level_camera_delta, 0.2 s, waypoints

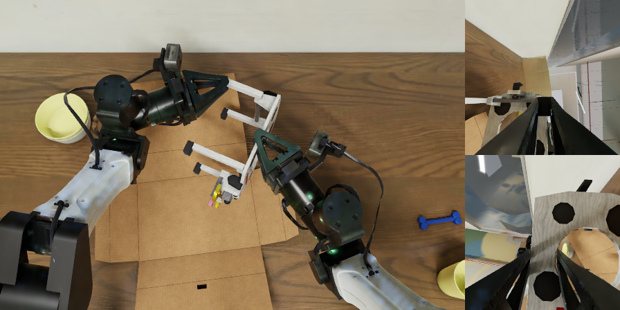R 48 582 259, -59 -8 80, 5 99 14, 38. L -18 562 358, 94 -4 35, -1 -100 -10, 17. Camera 818, 0 93 37, 100 0 0

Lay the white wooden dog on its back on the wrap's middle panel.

R500501500500499500530 L500498500501500500483
